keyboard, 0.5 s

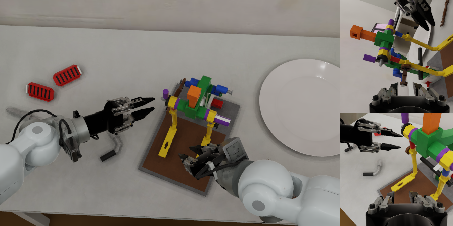R 40 943 328, -44 76 48, 81 10 58, 33. L -50 923 447, 88 20 44, -3 94 -35, 34. Camera 1092, 0 91 42, 100 0 0

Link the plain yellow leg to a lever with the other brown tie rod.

R> d57 f9 w26 i1 q12 j1 z41 L> a26 r10 s14 k11 q4 l5
